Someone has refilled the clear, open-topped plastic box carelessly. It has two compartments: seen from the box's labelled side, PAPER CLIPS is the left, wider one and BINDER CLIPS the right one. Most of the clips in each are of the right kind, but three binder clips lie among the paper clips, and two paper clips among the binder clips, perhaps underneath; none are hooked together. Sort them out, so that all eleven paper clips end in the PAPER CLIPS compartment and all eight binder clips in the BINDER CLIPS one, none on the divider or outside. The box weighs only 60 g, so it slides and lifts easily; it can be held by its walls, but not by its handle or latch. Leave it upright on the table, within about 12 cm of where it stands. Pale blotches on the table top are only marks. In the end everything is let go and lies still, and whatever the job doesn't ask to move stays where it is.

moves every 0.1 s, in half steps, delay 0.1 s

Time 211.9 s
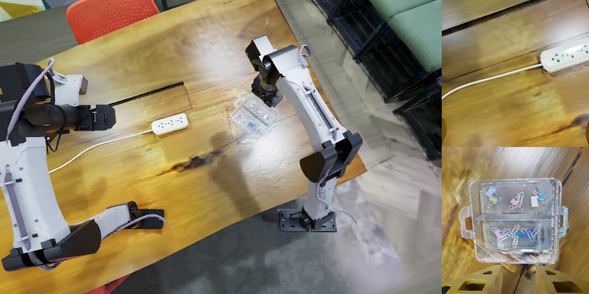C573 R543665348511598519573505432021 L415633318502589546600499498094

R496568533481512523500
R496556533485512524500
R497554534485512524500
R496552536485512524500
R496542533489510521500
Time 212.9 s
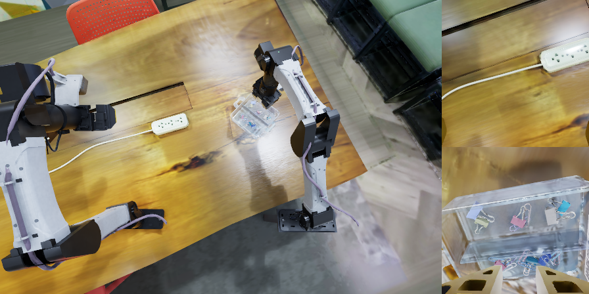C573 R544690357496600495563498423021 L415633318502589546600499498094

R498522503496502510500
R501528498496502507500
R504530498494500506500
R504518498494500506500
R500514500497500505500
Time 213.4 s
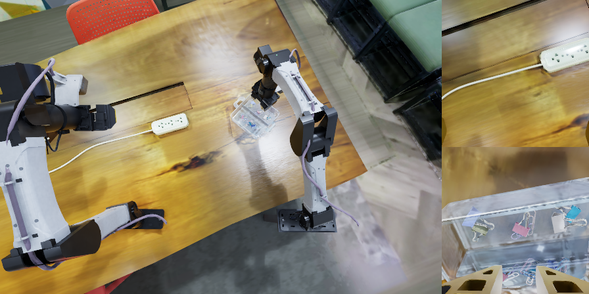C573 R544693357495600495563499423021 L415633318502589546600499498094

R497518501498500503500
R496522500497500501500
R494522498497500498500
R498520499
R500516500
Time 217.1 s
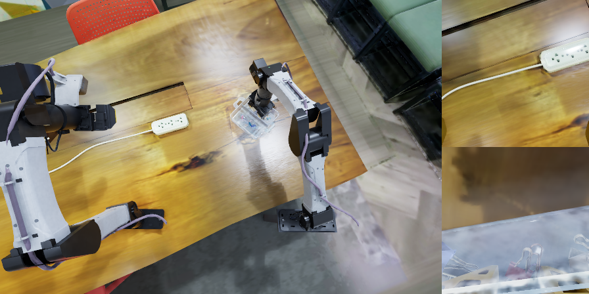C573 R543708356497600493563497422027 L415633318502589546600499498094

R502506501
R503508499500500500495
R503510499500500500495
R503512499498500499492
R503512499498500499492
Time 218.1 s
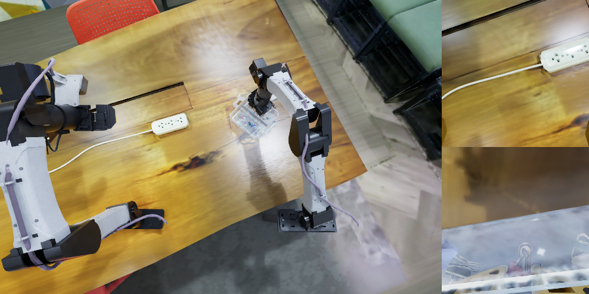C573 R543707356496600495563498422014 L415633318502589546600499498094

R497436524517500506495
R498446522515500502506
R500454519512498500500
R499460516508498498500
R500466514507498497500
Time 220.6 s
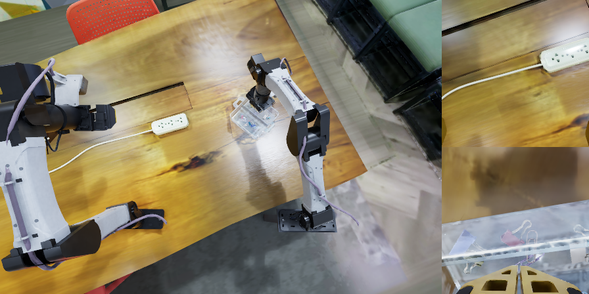C573 R543701358501600496564497423006 L415633318502589546600499498094

R510412499514492509509
R515436491512490510507
R513450483508490510506
R510468492505496508500
R506480502504498505500
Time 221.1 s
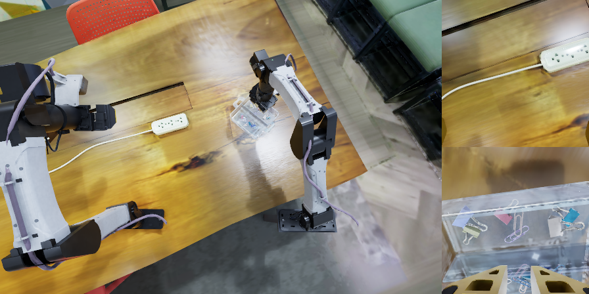C573 R543695355500600497567498426014 L415633318502589546600499498094

R505486503
R504490505503502502500
R504492500
R503492502
R503498502500502500500
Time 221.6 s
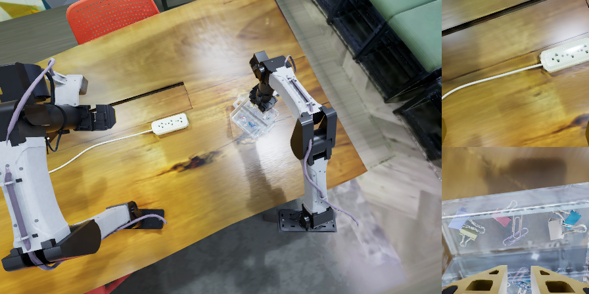C573 R543697355500600497567498426014 L415633318502589546600499498094

R503500502
R503496502
R505496503
R505494503
R505494503
R505494503
R505494503
R505494503
R503494502
R502494504
R502494504
R501494506
R501494506
R501494506
R501500510502506497500
R502506515502510494500
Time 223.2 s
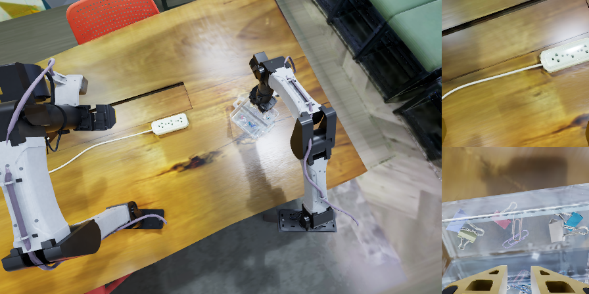C573 R543698355500600497566498425014 L415633318502589546600499498094

R502520511499508494500
R504526505499506494500
R504526500
R506520499
R506520494
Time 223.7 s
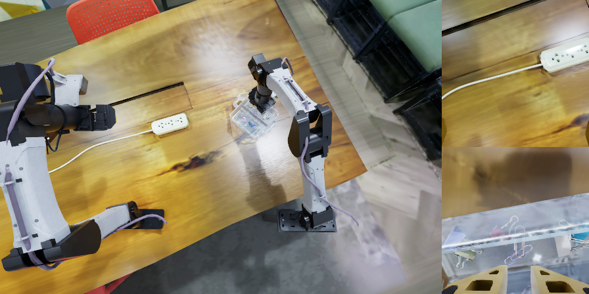C573 R544702356502600496563495423014 L415633318502589546600499498094

R506518494
R506518494
R505512496
R504512498
R504514500
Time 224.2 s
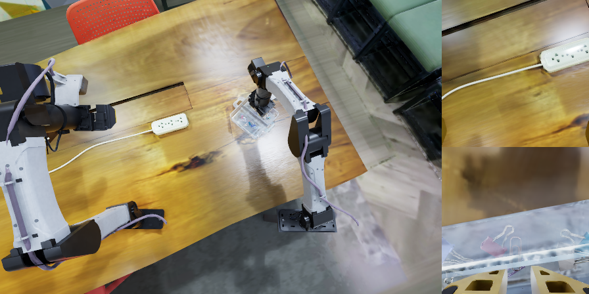C573 R544706356502600496563495422014 L415633318502589546600499498094

R506516499
R504512498
R505510496
R505510496
R505508496
R504508498
R505508496
R504508498
R504508498
R504508498
R504506498
R506506499
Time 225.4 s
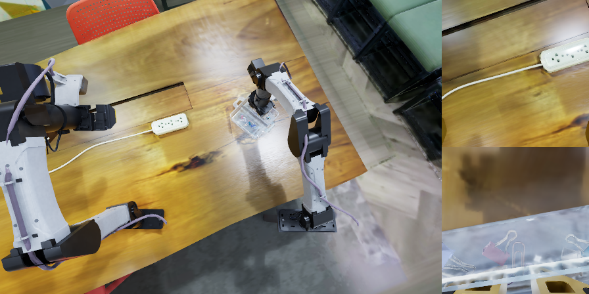C573 R544707356503600496563495422014 L415633318502589546600499498094

R504506498
R504506498
R504506498
R499510497
R496514495
R499514494497498498500
R500514493
R500518493
R499524490492498497500
R500526488492498497495
R499528490492498497495
R499528490492498497495
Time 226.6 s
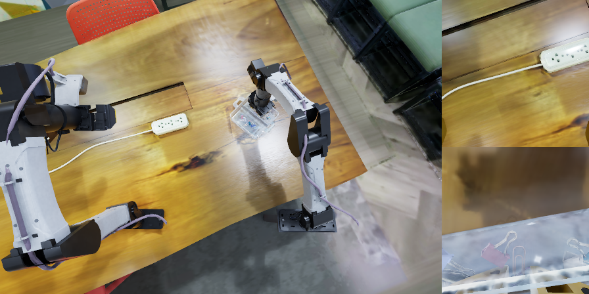C573 R544708356503600496563495422010 L415633318502589546600499498094

R499530490492498497495
R499530490492498497495
R499532487492498497495
R499532487492498497495
R499534487492498497495
R493490503503498502506
R487446520515498507500
R485426524517498506500
R485406528519498507500
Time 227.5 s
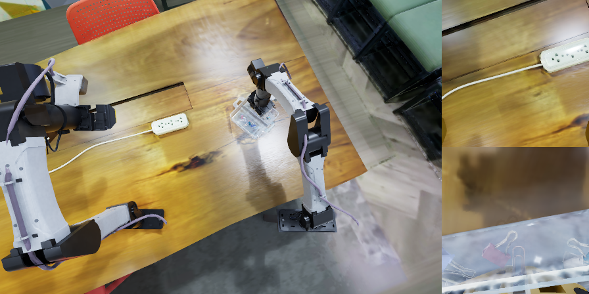C573 R544707357503600497563496422006 L415633318502589546600499498094

R487412520513498506500
R491426511505498503500
R495420497
R498414489505498503500
R498448489503498502500
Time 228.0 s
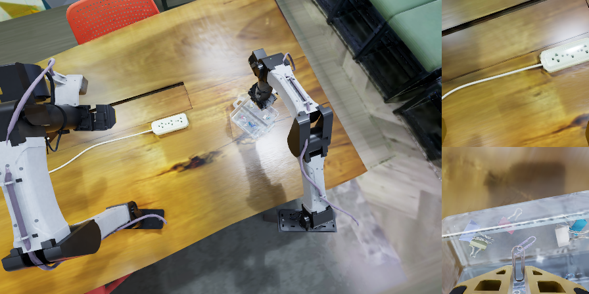C573 R544696356503600495563494422006 L415633318502589546600499498094

R493464503507498504500
R491476506508498503500
R492482505505498503500
R493488503
R493492500
R493498500502498501500
R496502495
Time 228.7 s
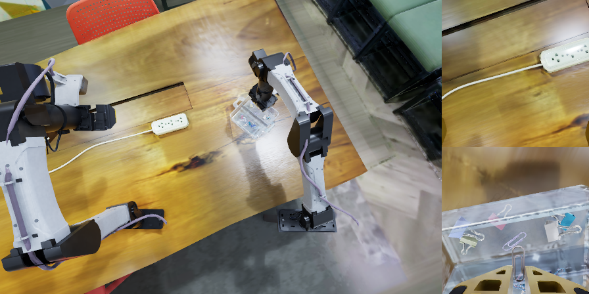C573 R544697356503600495563494422006 L415633318502589546600499498094

R495502497
R495502497
R495498497
R495496497
R495496497
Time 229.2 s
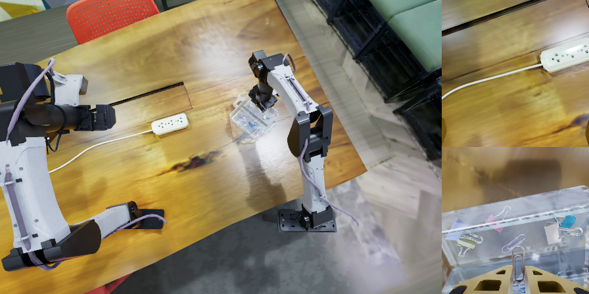C573 R544697356504600494563493422006 L415633318502589546600499498094

R495496497
R495496497
R495496497
R495494497
R497494498
R497492501
R497490501
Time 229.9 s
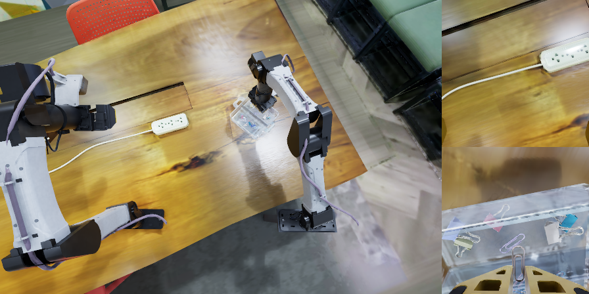C573 R544698355504600494563493423006 L415633318502589546600499498094

R497490501
R497490501
R478472493506488506500
R460454484510478511500
R438452470511466512500
R425446464515458514500
R432466469513460513500
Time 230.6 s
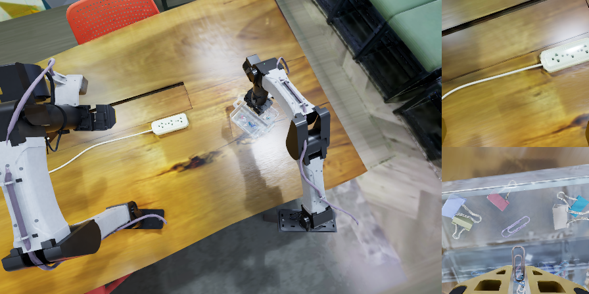C573 R537697352502600497572496431006 L415633318502589546600499498094

R446490473508466510500
R472524480501480506500
R491544485496488502500
R498536492496494502500
R499528494496496502500
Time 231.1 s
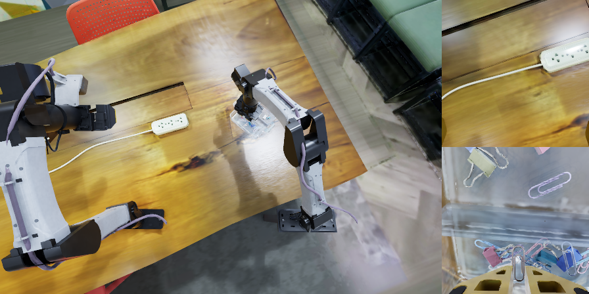C573 R531703348501600499581499441006 L415633318502589546600499498094

R498530496496496502500
R497524493496496502514
R500518493493496503507
R499510494496496502500
R498508496
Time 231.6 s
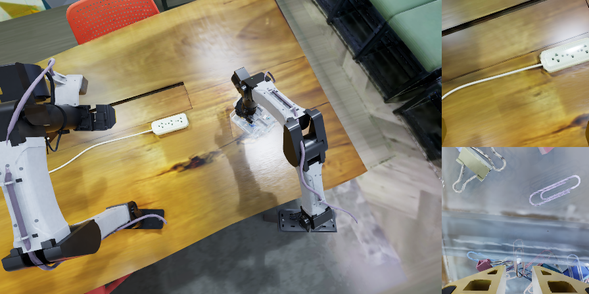C573 R531706348501600499581499441013 L415633318502589546600499498094

R498508496
R498506496
R498506496
R494494501498498503500
R494482506501498506500
R492452509505498508500
R490424512509498508500
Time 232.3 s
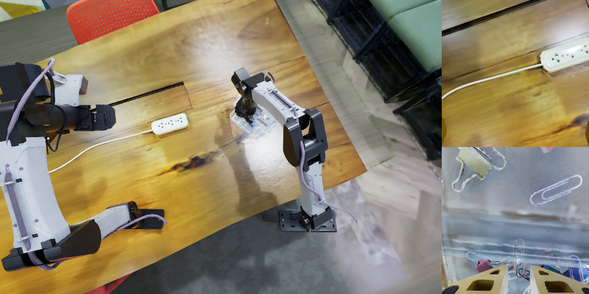C573 R531706347501600498581498442013 L415633318502589546600499498094

R488402516511500509500
R487388517512502510500
R488402516514492516500
R487424513515482521500
R481440507513472527500
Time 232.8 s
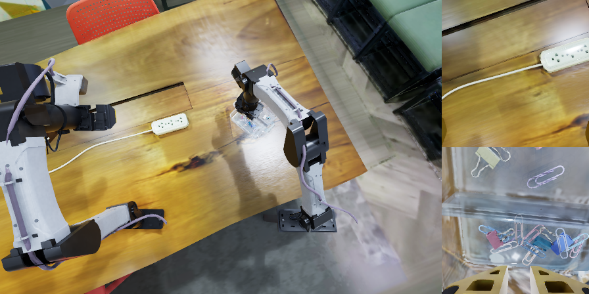C573 R530696348499600499583501444013 L415633318502589546600499498094

R478452500512464529500
R478462498511464528505
R481466497509466527505
R488474500507476519500
R494480501504488512500
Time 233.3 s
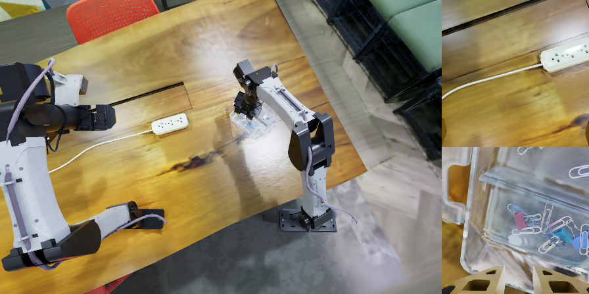C573 R526696347486599501591513462017 L415633318502589546600499498094

R498484503505496508500
R500488504504498505500
R501492503502500504500
R501494503501500503500
R501500503500502500500
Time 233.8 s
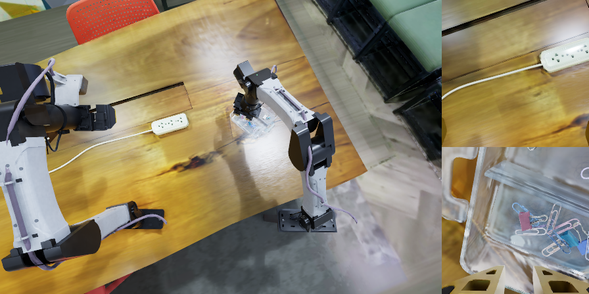C573 R525696347485599501592514463017 L415633318502589546600499498094

R501504503
hold
hold
hold
hold
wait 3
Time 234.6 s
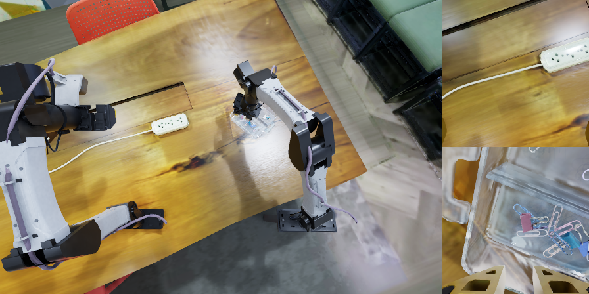C573 R525697347485599501592515463017 L415633318502589546600499498094

hold
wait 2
R503510502503496499500
R507522504504494498500
R507528500502494497500
R507528500502494497500
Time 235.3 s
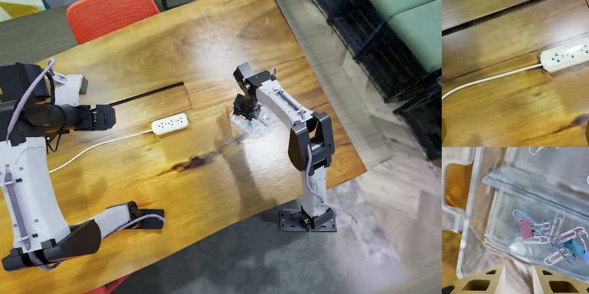C573 R525700348484599502592515464017 L415633318502589546600499498094

R507524500502494497500
R507520500
R507516500
R506516502
R506512502
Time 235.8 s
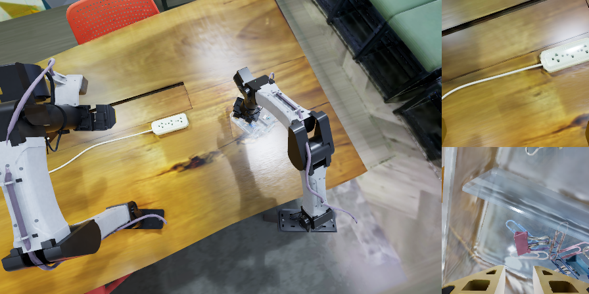C573 R525704347484599502592515465017 L415633318502589546600499498094

R506514502
R505514503
R505512503
R506508502
R506504502
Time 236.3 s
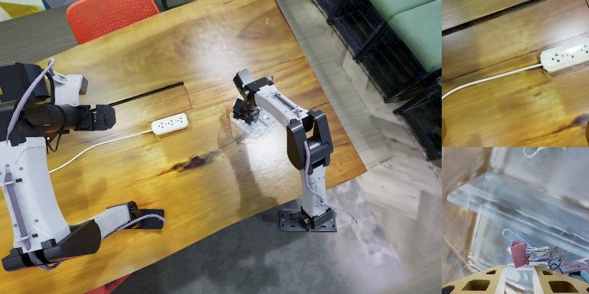C573 R525707347484599502592515465017 L415633318502589546600499498094

R506504502
R506504502
R506504502
R506504502
R506504502
R506504502
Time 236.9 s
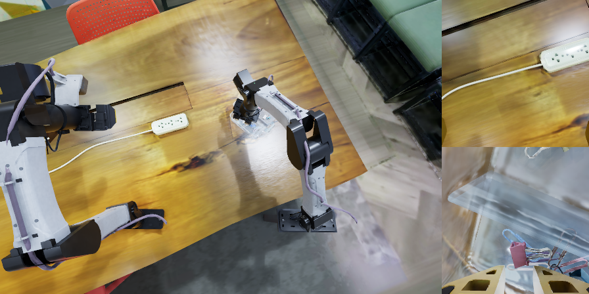C573 R525707347484599502593516466017 L415633318502589546600499498094

R506504502
R506504502
R506504502
R504502500
R504502500
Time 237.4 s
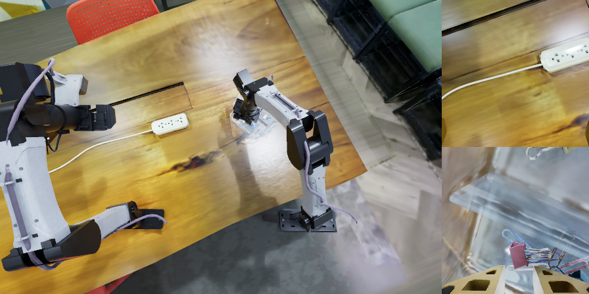C573 R525707348485599503593515467017 L415633318502589546600499498094

R503502499
R503502499
R503502499
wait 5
R503508499497502498500
R504514498
R504516498497504498495
R504518498495504497495
R502518497495502497493
R500518496494502498495
